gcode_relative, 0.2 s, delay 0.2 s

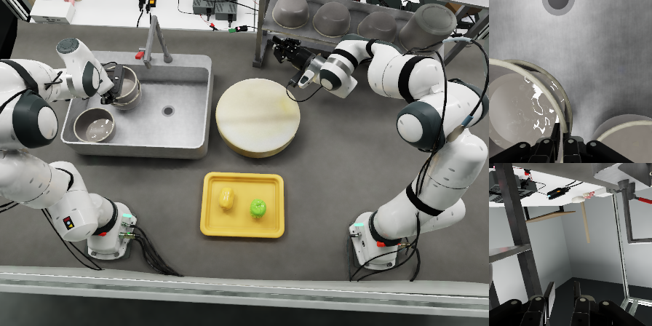R 660 -89 313, 60 80 1, -79 58 18, 26. L 490 568 128, 8 0 -100, -100 0 -8, 8. Camera -190 7 1220, 35 0 -94, 4 -100 1

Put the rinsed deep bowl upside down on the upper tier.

T1 G91 G1 X-9.3 Y7.5 Z3.4 A1.8 B3.4 C2.2 S26.1
T2 G91 G1 X-3.1 Y-6.7 Z13.2 A-0.1 B-0.3 C-1.0 S0.0
